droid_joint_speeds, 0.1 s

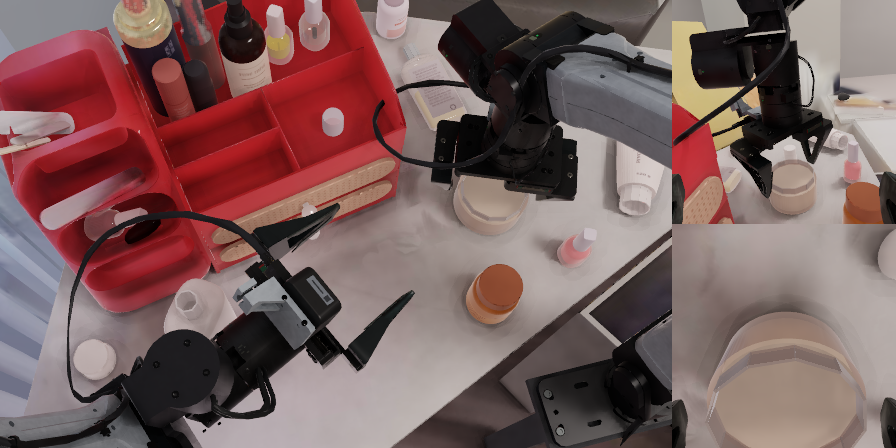R joints 20 91 58 -57 0 42, 245 -222 51, -1 -1 -100, -37 -93 1, 97. L joints -68 88 17 74 -4 5, 157 -47 184, 44 -90 7, -89 -44 -9, 98. Camera -39 24 829, 34 -8 -94, -23 -97 0

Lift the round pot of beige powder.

[0.00, 0.03, 0.00, 0.09, 0.01, 0.00, 0.00, 0.00, 0.00, 0.00, 0.00, 0.00, 0.00, 0.00]
